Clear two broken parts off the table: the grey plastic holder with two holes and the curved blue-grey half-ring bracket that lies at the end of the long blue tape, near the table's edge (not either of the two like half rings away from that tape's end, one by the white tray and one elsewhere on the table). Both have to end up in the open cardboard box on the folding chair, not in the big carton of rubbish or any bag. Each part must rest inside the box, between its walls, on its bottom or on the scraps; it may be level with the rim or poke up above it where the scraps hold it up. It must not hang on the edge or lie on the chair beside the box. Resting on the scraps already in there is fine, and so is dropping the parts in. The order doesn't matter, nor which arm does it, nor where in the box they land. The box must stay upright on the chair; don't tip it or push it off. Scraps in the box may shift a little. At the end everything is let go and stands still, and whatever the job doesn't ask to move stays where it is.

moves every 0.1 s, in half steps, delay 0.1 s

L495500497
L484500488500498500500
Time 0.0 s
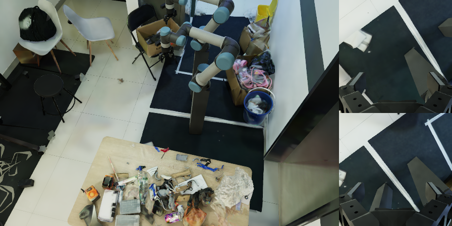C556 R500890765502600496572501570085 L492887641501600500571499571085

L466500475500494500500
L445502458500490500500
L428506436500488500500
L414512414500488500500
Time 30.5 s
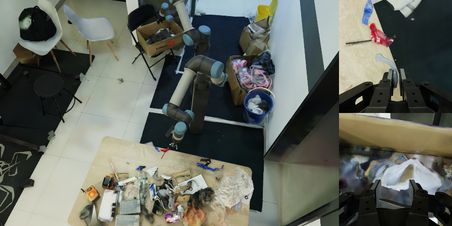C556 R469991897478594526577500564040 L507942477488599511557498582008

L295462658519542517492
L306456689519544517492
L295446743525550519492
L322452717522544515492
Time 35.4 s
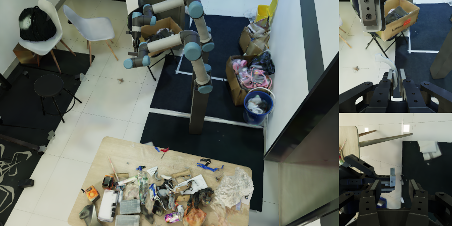C556 R429887664494576436513565575040 L432899651513564576598500482008

hold
hold
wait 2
R499510492
R496518486498500500500
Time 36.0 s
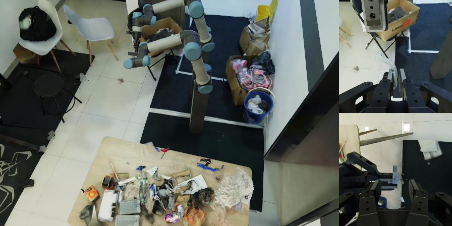C556 R429887664494576436513564575040 L432899651513564576598500482008

R495528481
R495530482
R497532480
R497534480
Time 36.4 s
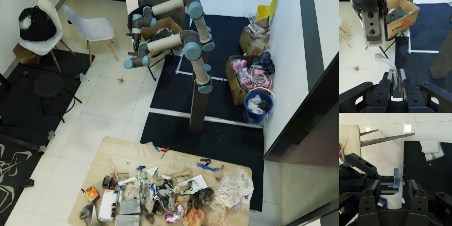C556 R428890660494576435513565575040 L432899651513564576598500482008

R499532480
R500528486
R501522490
R499518496
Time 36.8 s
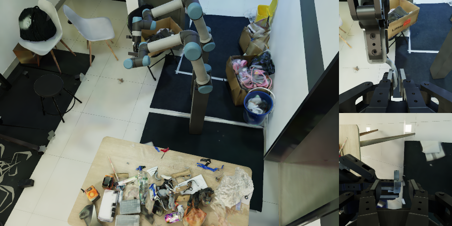C556 R428894658494576435512565575040 L432899651513564576598500482008

R500514498
R500512500500500498460
R500512500500500498460
R500508500500500498460
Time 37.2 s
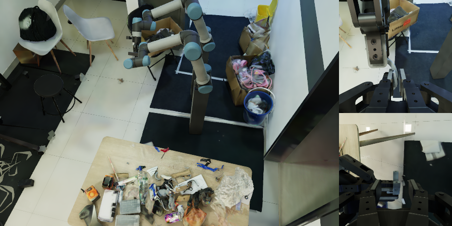C556 R428895657494576435513565575032 L432899651513564576598500482008

R498504500500500498475
R500502500500500500489
R500500500500500500489
R500500500500500500489
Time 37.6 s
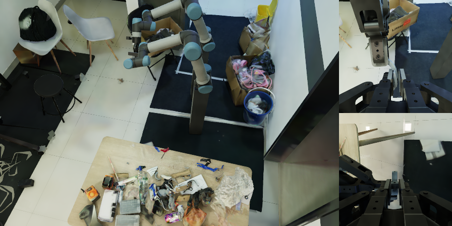C556 R428896657495576435513565575011 L432900651513564575598500482008

hold
L500498500500500500526
L500498500500500500526
L500496498500500500526
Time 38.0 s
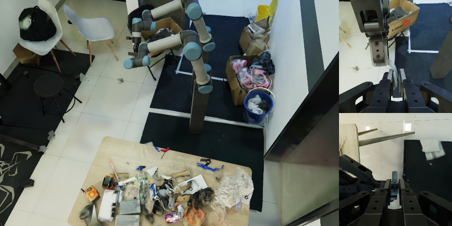C556 R428896657495576435513565575011 L432900651514564576598500482019

L499494496500500500515
L496486486
L495480479
L494478475
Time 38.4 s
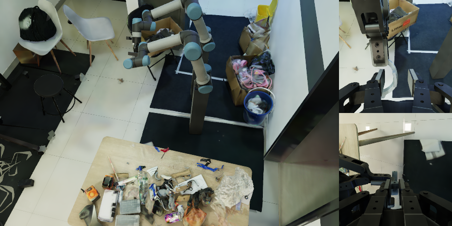C556 R428896657495576435513565575011 L432898650514564576598500482034

R500480516 L496472472
R501460534 L493462469
R503424550 L494448475
R504404556 L495442482
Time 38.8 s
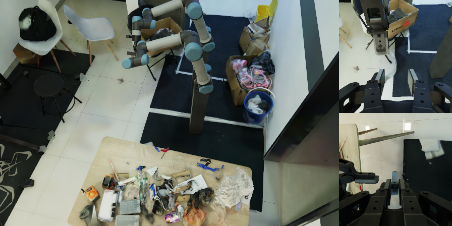C556 R428892661495576435514565575011 L431892646514564576598500482034

R504426538 L499460492
R500464516 L499480494
R500492500 L499496496
R500494500 L499496496
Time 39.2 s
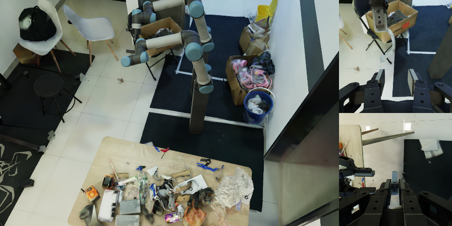C556 R428882667495576435514565575011 L431887644514564576598500482034

R502496502 L501498496
R502496500
R500496500
hold
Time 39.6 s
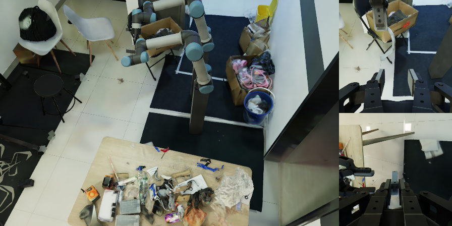C556 R428881667495576435513565575011 L431886644514564576598500482034

hold
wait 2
R490508514500502502490
R460532555505506505490
R420566615509514509490
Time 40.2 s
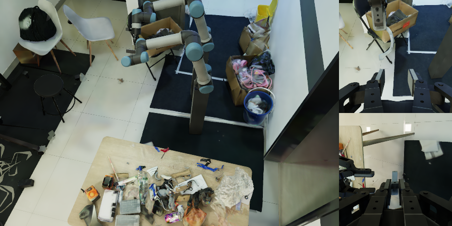C556 R427882668494576435513565575011 L431886644514564576598500482034

R384606683516522512490
R367638748520528513490
R411600679515518508490
R421614716517520508490
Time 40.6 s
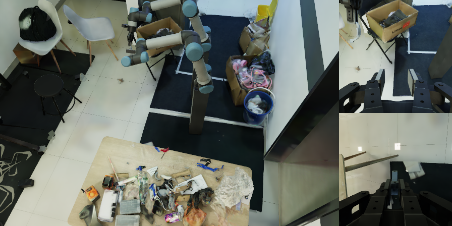C556 R405902707478581446520558579011 L431886644514564576598500482034

R426642780524528509490
R438624750521524507490
R466630772523526505490
R498652824529530504490
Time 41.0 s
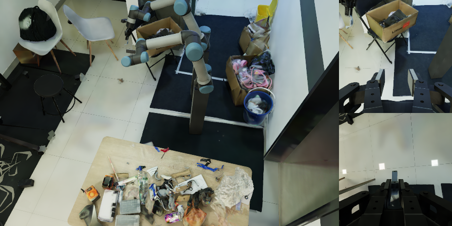C556 R395920744468585459527550582011 L431886644514564576598500482034

R502636787525528502490
R540632785526528500490
R584648817528532496490
R580630779524528496490
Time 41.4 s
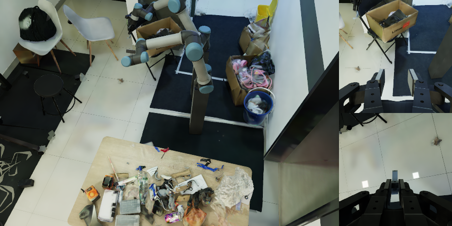C556 R400948808460590485545534583011 L431886644514564576598500482034

R611622754523526493490
R650628763525528490490
R635612727521526491490
R648600690519524491490
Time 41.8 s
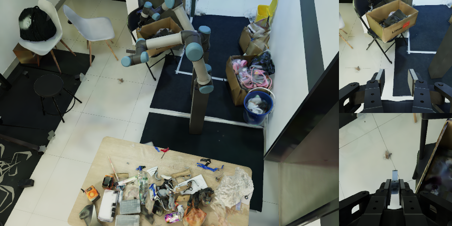C556 R420967850463593503558521579011 L431886644514564576598500482034

R668600681519524489490
R651588656515522490490
R637572617510518488490
R634566599510518488490
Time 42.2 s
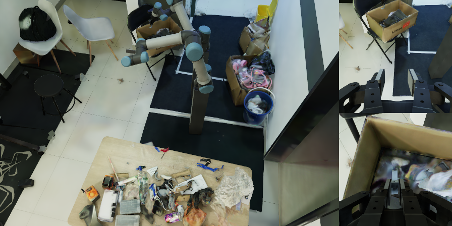C556 R447983881470594518570509571011 L431886644514564576598500482034

R656574610512520486490
R598546560507512491490
R544524522501504496490
R512512502
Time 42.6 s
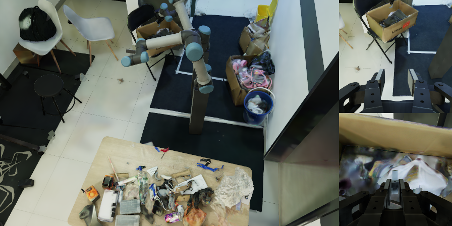C556 R467991896478594526576500564011 L431886644514564576598500482034

R504508497
R504508497
R504508497
R502506498
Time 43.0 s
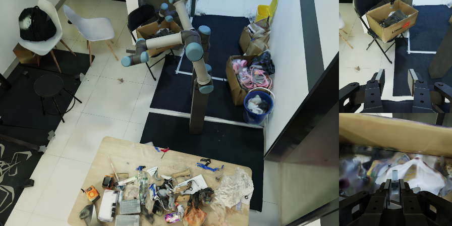C556 R468992896478594526576500565011 L431886644514564576598500482034

R502504498
hold
hold
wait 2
R500498500500500500540
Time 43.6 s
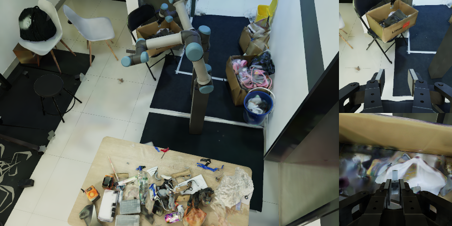C556 R468993896478594526576500565011 L431886644514564576598500482034

R500498500500500500540
R500490500500500500540
R500484500500500500540
R500452500500500500540
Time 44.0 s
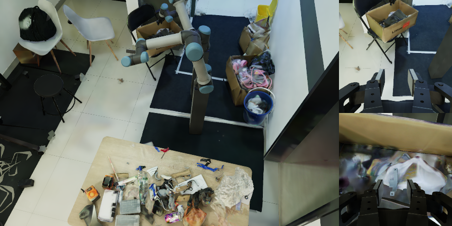C556 R468992896478594525576500565041 L431886644514564576598500482034

R500426502502500500537
R498396502502500502524
R498390502502500502511
R498422500
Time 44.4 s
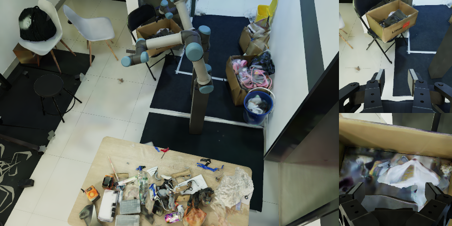C556 R468977895478594526576500565084 L431886644514564576598500482034

R498464502
R498494500
R498494502
R498494500
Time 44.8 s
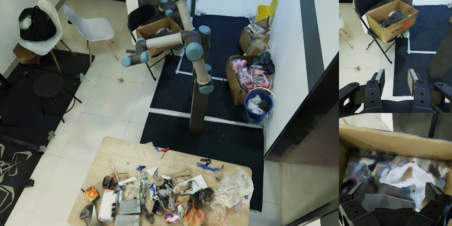C556 R468973896478594526576500565084 L431886644514564576598500482034

R498494500
R498494500
hold
hold
hold
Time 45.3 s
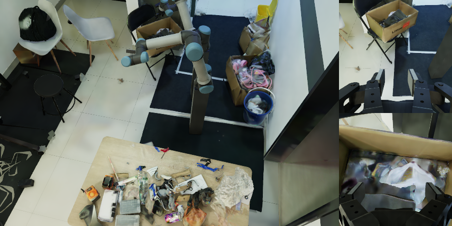C556 R468973896478594526576500565084 L431886644514564576598500482034

hold
hold
hold
hold
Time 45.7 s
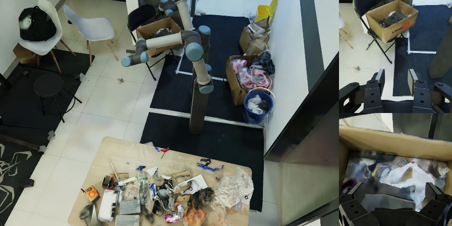C556 R468972896477594526576500565084 L431886644514564576598500482034

hold
hold
hold
hold
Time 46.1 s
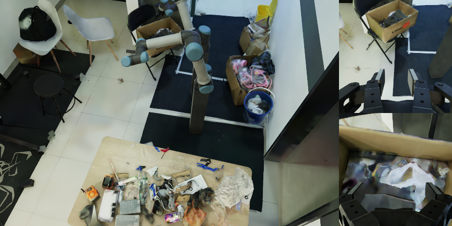C556 R468972896477594526576500565084 L431886644514564576598500482034

hold
hold
hold
hold
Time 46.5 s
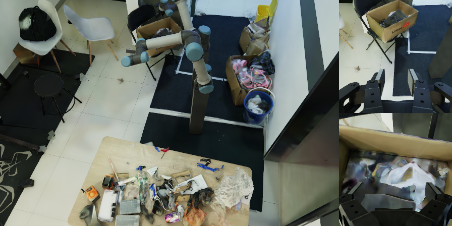C556 R468972896477594526576500565084 L431886644514564576598500482034

done
